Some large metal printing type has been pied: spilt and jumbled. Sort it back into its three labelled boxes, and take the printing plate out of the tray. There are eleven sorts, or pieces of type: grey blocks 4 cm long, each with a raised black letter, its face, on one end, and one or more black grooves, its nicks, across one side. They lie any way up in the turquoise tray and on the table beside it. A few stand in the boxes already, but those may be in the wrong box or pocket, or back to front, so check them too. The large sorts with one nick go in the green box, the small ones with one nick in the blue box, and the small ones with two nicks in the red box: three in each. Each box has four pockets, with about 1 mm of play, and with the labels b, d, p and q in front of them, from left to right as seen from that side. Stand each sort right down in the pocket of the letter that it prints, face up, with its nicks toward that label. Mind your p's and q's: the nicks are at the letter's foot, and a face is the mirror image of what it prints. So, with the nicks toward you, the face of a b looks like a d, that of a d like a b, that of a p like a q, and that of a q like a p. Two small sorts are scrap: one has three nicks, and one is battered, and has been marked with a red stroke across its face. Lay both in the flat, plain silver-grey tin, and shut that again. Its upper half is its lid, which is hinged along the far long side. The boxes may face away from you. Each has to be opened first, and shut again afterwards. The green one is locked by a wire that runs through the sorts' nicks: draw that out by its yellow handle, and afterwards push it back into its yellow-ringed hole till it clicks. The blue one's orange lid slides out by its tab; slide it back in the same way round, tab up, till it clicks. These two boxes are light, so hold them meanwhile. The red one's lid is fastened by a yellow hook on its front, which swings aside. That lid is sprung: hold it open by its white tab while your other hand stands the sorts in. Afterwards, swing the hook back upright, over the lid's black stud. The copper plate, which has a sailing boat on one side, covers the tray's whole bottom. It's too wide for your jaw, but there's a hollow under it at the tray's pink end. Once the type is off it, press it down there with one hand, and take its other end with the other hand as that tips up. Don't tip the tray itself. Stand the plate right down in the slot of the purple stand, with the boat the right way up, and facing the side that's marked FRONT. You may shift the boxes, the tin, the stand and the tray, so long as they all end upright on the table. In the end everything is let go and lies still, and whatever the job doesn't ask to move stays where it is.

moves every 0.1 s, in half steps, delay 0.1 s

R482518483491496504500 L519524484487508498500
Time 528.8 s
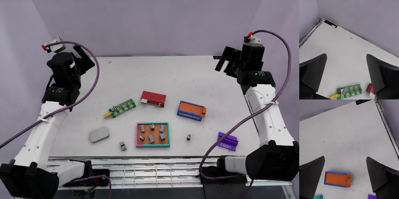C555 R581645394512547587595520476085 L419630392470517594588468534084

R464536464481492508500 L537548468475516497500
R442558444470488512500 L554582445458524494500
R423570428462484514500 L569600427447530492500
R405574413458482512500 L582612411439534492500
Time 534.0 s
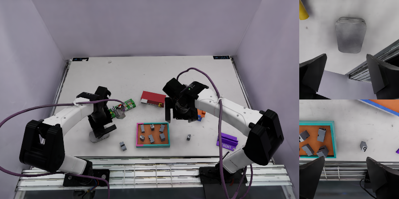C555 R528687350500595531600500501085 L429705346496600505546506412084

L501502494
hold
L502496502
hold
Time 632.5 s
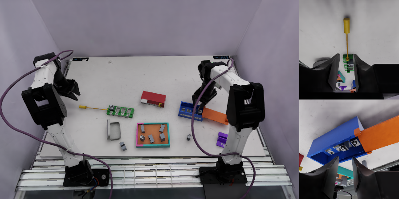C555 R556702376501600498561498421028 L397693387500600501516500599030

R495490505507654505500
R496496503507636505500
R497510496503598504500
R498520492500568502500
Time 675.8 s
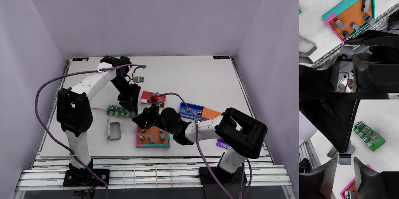C555 R477685354417516554554550568035 L478682359546585476582449473026

L493506503
L493508503
L493508503
L489506498499502504490
L486504492499506504490
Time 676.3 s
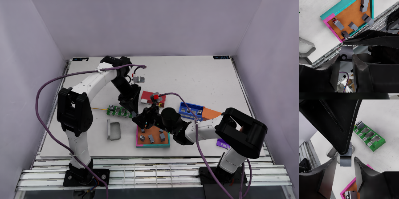C555 R477685354417516554554550568036 L478682359546585475581448474026

R513506491497500496500 L480496520512516500490
R525508483497500494500 L472490546525528493490
R543494471497500494500 L470506565548560485490
R559482460497500494500 L468522574567588477490
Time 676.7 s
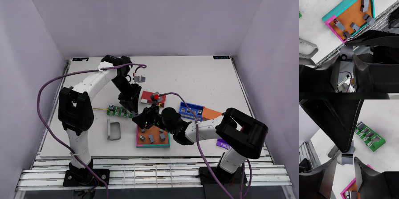C555 R478684354418515554554550568036 L477682361547585475578447466026

R552476461497498496500 L464532576587612475490
R539478468498498498500 L466536586602628472490
R522510477495498493500 L464544587605630475490
R517540480489498488500 L460548585604628480490
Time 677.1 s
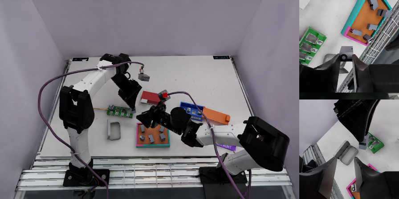C555 R483673351417509556552550569036 L474688369549585481544457421026

R513548483489498486500 L461544571593606484490
R513546483491498487500 L465538560581588486490
R513540485492498489500 L474528542559560490490
R511538486492498489500 L481522530542538494490
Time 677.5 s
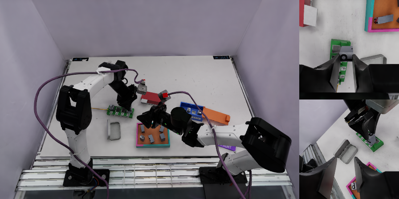C555 R484674350418511556553550569036 L469700375549586485498484401026

R510532488494498491500 L489504527530520498490
R506516491497498494500 L490490522522512500490
R503504495 L492480520518506500490
L489480516516504501490
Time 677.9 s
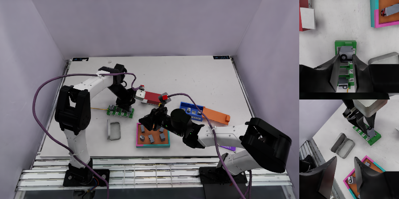C555 R486679349418517555555550567036 L468704377550586487487493401026

R498496498 L488480513513502502490
L488480511513502502490
L489480508511502502490
L491482506508502500490
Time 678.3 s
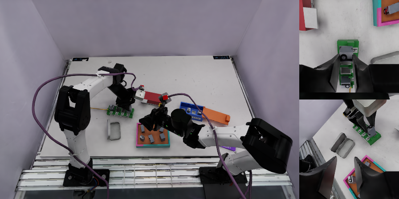C555 R486679349418517555555550567036 L468703378549586490486496401026

L496490503
hold
L500506498
L502506498
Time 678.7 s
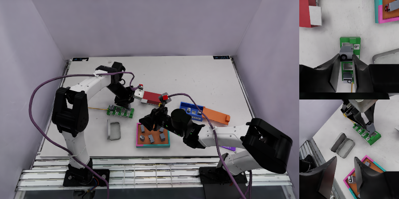C555 R486679349418516555555550567036 L467701379549587493485500401026

L502506498
L502504498
L502506498
L502506498
L502504498
L502504498
L500504498
L500504498
L500504498
L500504498
L500504498
L502504498
L500504500
L502508502
L503514506502500498490
L503520504
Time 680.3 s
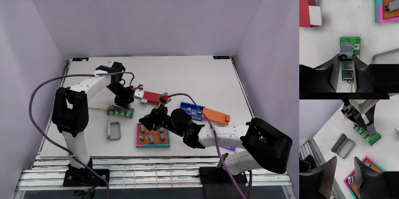C555 R486679349418516555555550567036 L467701379549587492485500401026

L503522504
L503520506501500496490
L503514507
L503514506
